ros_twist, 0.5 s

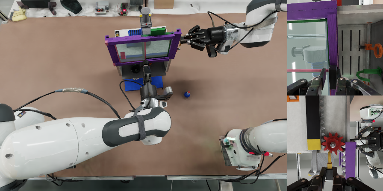R 429 -159 382, -10 99 -5, -100 -10 -1, 16. L 326 19 334, 99 11 6, 6 0 -100, 21. Camera -51 23 935, 35 0 -94, 0 -100 -1

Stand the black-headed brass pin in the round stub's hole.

right_twist: {linear: {x: 0.000, y: 0.001, z: -0.001}, angular: {x: 0.00, y: 0.00, z: 0.00}}
right_gripper: {position: 0.000}
left_twist: {linear: {x: 0.000, y: 0.000, z: 0.000}, angular: {x: 0.00, y: 0.00, z: 0.00}}
left_gripper: {position: 0.021}
